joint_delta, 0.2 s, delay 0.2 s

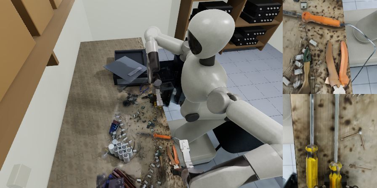R joints 99 41 -131 -127 70 53 1, 236 -123 16, 0 10 -100, 100 0 0, 17. L joints -22 111 53 -104 -33 -17 -61, 236 411 118, -1 -43 -90, -100 3 -1, 48. Camera 468 596 990, -11 -65 -75, -99 16 0

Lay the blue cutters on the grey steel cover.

R498501501500502501496511 L500500500500500500500501
